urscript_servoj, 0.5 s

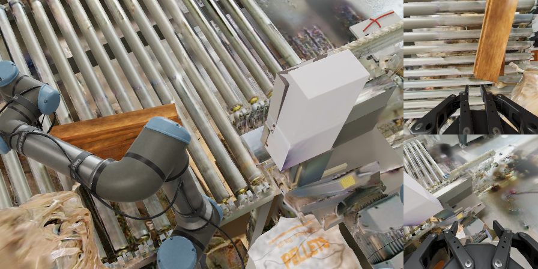R joints -74 -54 -112 -78 83 14, 370 -374 415, 49 -1 -87, -1 -100 1, 87. L joints -20 -105 -82 -85 90 126, 330 812 259, 0 -5 -100, -83 -56 3, 32. Camera -383 172 1640, 49 7 -87, 15 -99 0
servoj([-1.2926, -0.9360, -1.9464, -1.3615, 1.4452, 0.2527]) # right
rq_move(1) # right
servoj([-0.3547, -1.8347, -1.4228, -1.4791, 1.5658, 2.1949]) # left
rq_move(162) # left

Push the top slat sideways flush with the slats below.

servoj([-0.4226, -1.8821, -1.3215, -1.5157, 1.5890, 1.9720]) # left
